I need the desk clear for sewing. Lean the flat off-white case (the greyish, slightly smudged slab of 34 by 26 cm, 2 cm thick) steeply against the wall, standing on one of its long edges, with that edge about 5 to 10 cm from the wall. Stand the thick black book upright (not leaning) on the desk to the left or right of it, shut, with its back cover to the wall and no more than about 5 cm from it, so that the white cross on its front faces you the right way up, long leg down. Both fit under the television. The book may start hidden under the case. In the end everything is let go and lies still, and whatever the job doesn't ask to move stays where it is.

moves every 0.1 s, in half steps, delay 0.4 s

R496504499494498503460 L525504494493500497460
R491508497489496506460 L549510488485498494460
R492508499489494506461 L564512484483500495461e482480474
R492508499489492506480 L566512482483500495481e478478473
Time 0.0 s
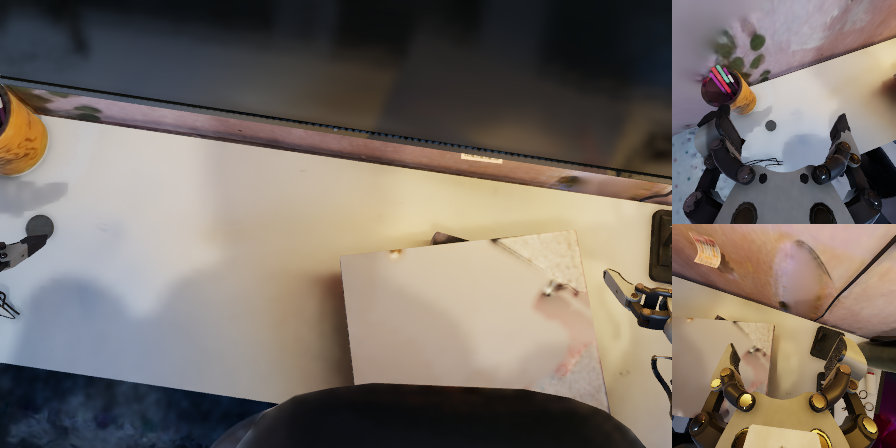C578 R598706287480554582598505521121e583695167 L407700301534557574590502457121e416687186

R494510499487494506492 L564516480481500495492
R494510501489494506500e553486504 L564514482483500495500
R492510501489494506500e561480499 L564510484485500494500
R493514495486492504500 L564512484483500495500e474482492
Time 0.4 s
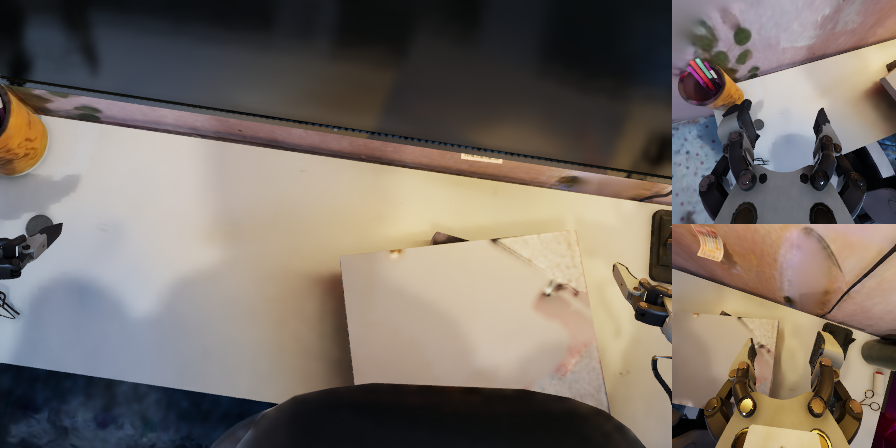C578 R596708286474559576596511524071e588695169 L417702298535564569591494459072e415686183

R493514493484492504500 L564512484483500495500e465476495
R493512497486494504500e554476506 L564514480483502495500
R494510501489494506500e561468503 L566514480483502493500
R495514495486492504500 L564512484483500493500e476486512
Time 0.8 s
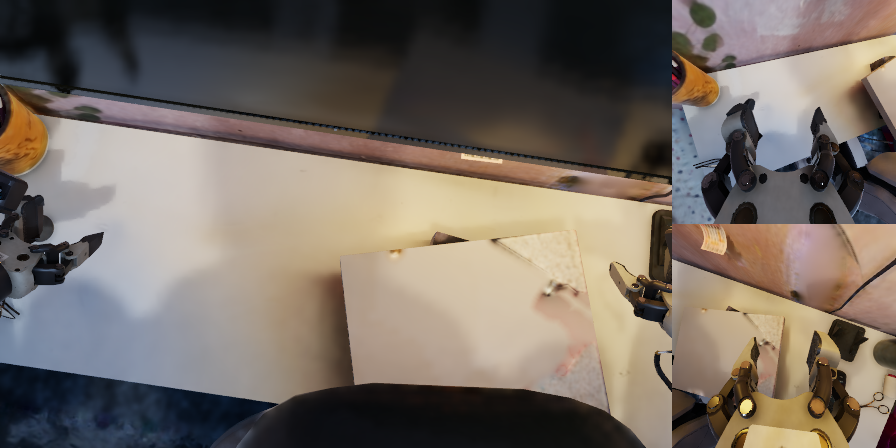C578 R595710286468564570595518527070e597692170 L429704296537570561591484463071e414684182

R495514495486494504500 L565508486485500494500e466480513
R491510497487494506500e552470512 L562512482483502497500
R492510499487494506500e560460511 L564512482483502495500
R497516494484492502500 L564510484485500494500
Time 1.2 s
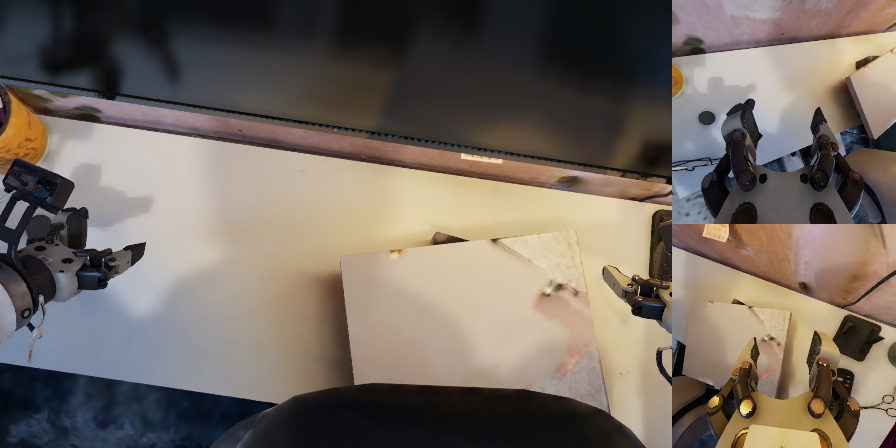C578 R593713285462569561592525529070e607687172 L443708292540576551591474467071e409682184

R495516495486492504500 L564510484485500494500e472488529
R496512499489494506500e543466518 L564510484485500492500e467482534
R496510499487494506500e551458516 L560514483483502495500
R499516494484494502500 L562512484483500495500
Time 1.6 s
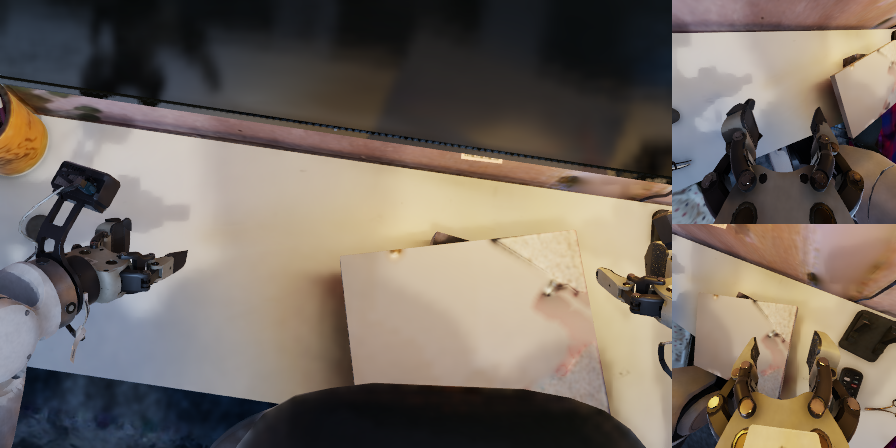C578 R591715284456573553590533530070e616682175 L455711289543580542590466472071e406680188

R497514496486494504500 L563512486483500495500
R494512499489494506500e536466525 L565512486485500492500e490498542
R494510499489494506500e540458526 L563512486485498492500e488496542
R499514496486492504500 L558516483483500495500
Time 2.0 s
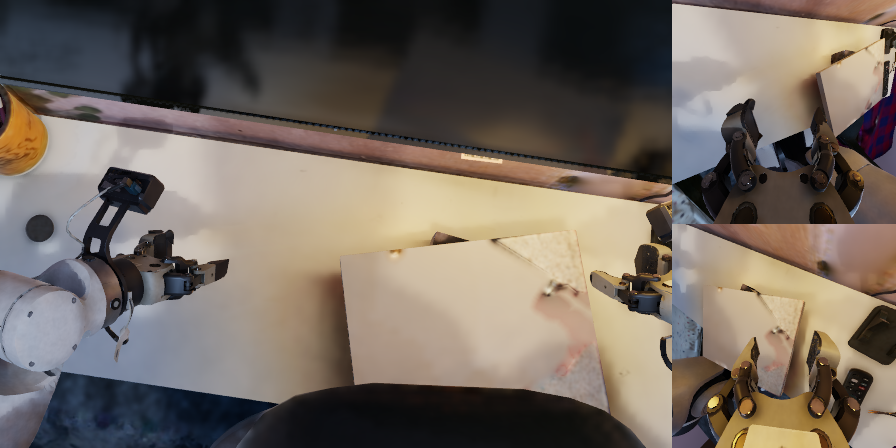C578 R590717284451575545587539531070e622677178 L466713286546582534589460477071e403680194

R500514498486494504500 L562514482483500495500
R498512500486494504500e525472532 L562514484483500495500
R496510501487494506500e527466532 L562514484485500492500e510508539
R502512500486494504500 L561514487485498492500e508506539
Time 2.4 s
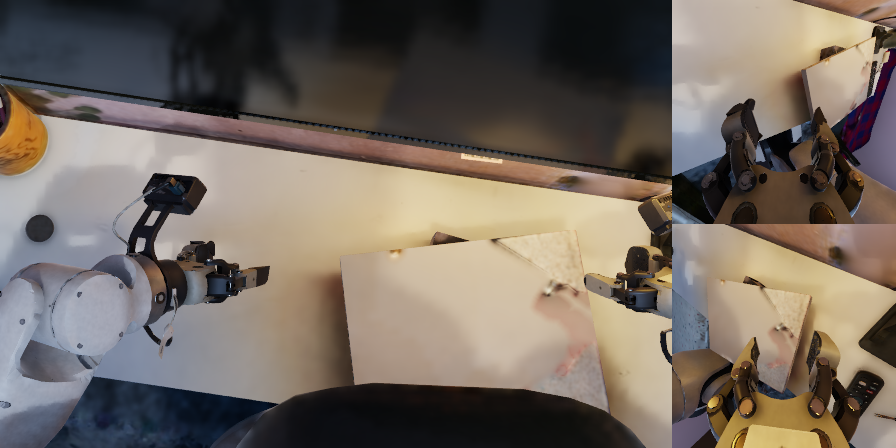C578 R588720283445575536583546531070e628672183 L478716283550583525587453483071e404682201

R500512500488494504500 L558518485483500495500
R498510500489494506500e511484531 L562516484483500493500
R496504503493496505500e516474522 L537508490489500496500
R504506501494496501500 L529510493491500497500e509504519
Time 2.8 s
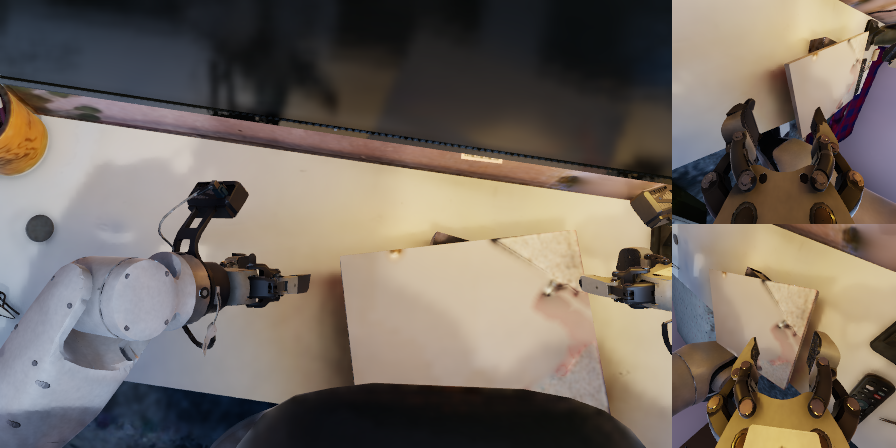C578 R587723282440576525580553529070e632667189 L492720279554583514584447492071e409685208

R502506502492496503500 L533516493490498498500e509504519
R500508502492496503500 L535518491490500498500
R496502503e510482515 L521510495495500497500
R496502503498498502500e514474512 L516508496495500497500
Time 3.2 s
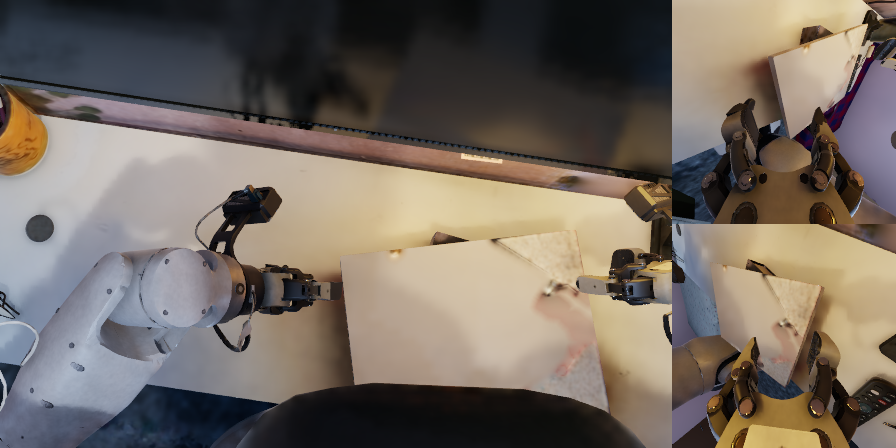C578 R586724282437576519577557529070e633666194 L499722277556582508583444497071e412687212

R506504499496498501500 L517510493493500497500
R504504501 L517508493494500499500
R500502500496498503500 L514506496496500499500e502500510
Re506486513 L512506496496500499500
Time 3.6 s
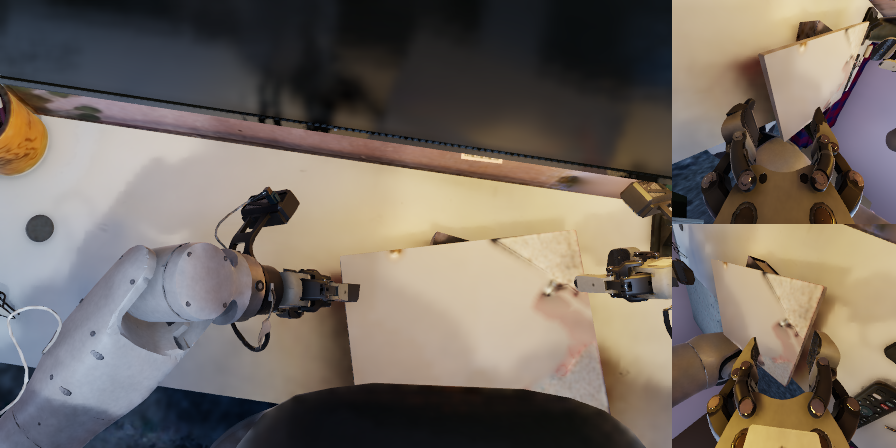C578 R586725282435575515575559528070e633665196 L504725276558581504582442500071e415688215

R496500503e508482513 L510508496
R504502501498498498500 L512506498496500499500
R502502502 L512504498
R498500502498500502500 L508504497
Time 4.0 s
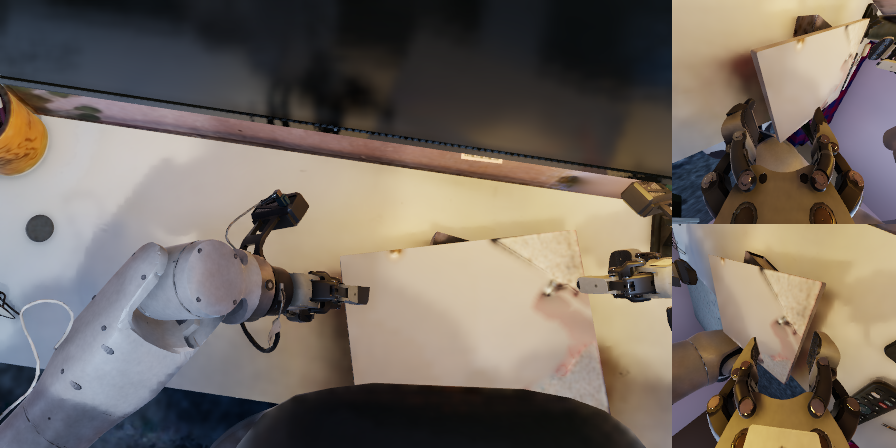C578 R585726282434574513574562527070e634664198 L507726275559581501581441502071e416689216

Re505486507 L504502497
Re507486507
R506500499
hold
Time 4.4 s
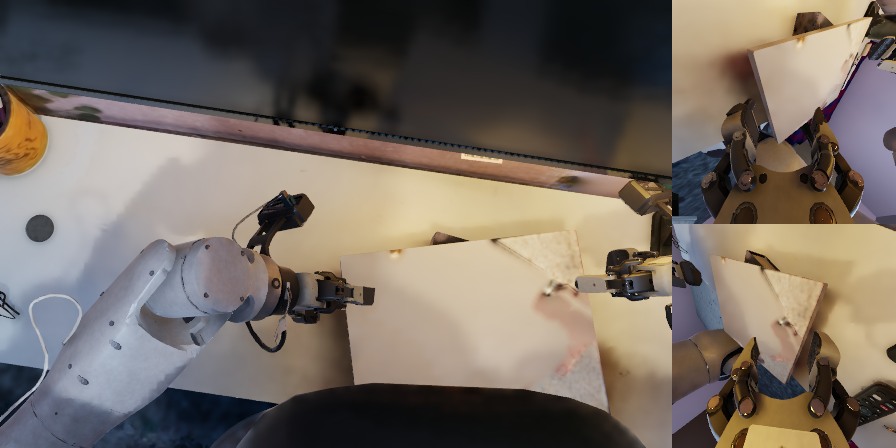C578 R586726282434574511574562527070e635662200 L509727275559580500580441503071e417689216

hold
hold
hold
hold
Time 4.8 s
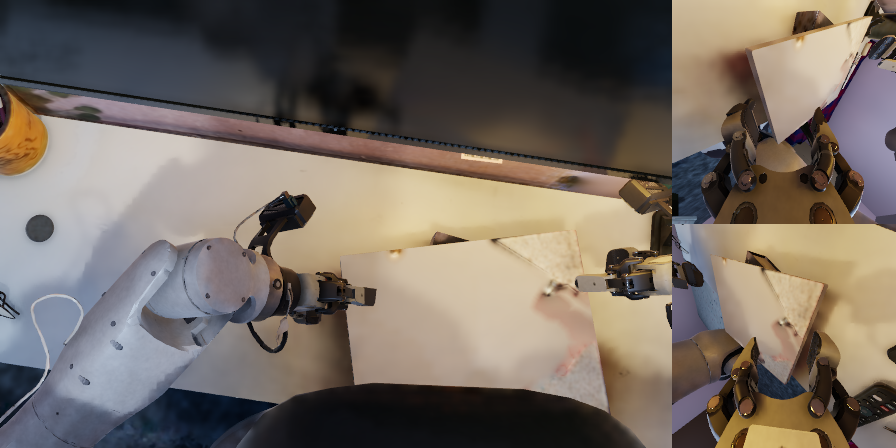C578 R586726282434574511574562527070e635661200 L509727275559580500580441503071e417690216

hold
hold
R502522498 L502522500
R502540498 L504540497
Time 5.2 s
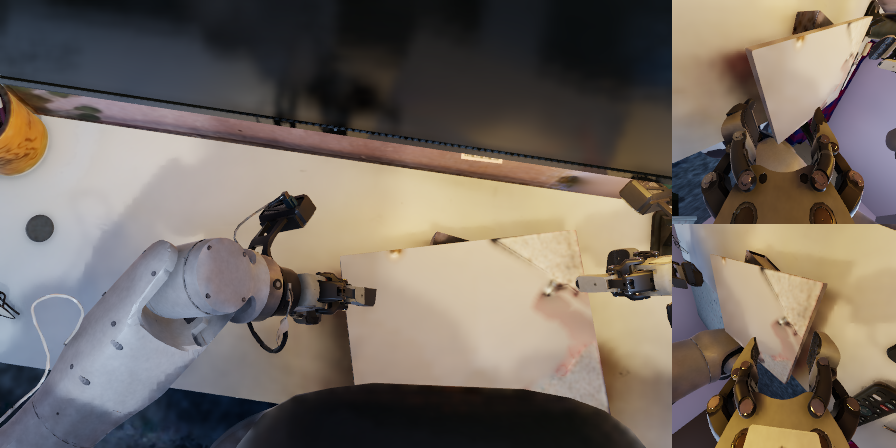C578 R586726282434574511574562527070e635661200 L509727275559581500580441503071e418690216

R499534496 L501532494
R489526494 L510522496
R483524495 L516520501
R481526493 L518520499
R485518494e501498506 L512512502
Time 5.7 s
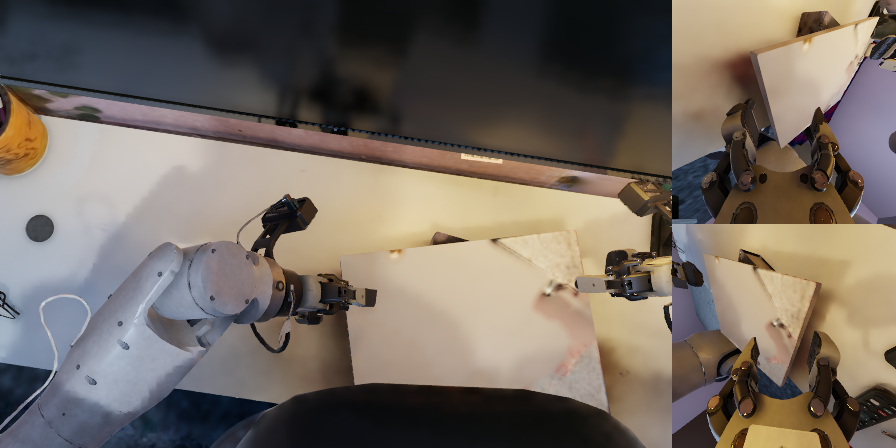C578 R587731282434574512574562527070e634663200 L509732274559581500581441503071e419690215

R485510496e503492506 L512504502
R490502498 L513500504
R488500498 L513500504
R488500498 L510498502
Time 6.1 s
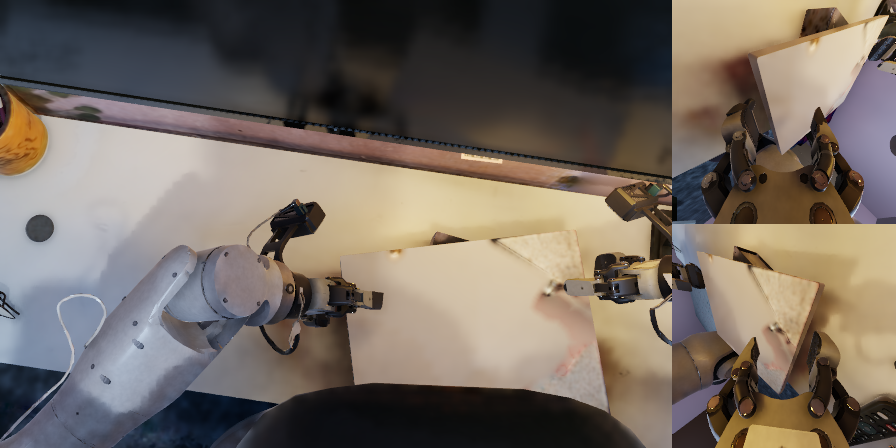C578 R584735281433574512574562527070e634664201 L512736274559581500581441503071e421691215

R487500496 L510494498
R487500494498498502500 L508492499500500498500
R487500494 L508492501
R489500494 L506494501
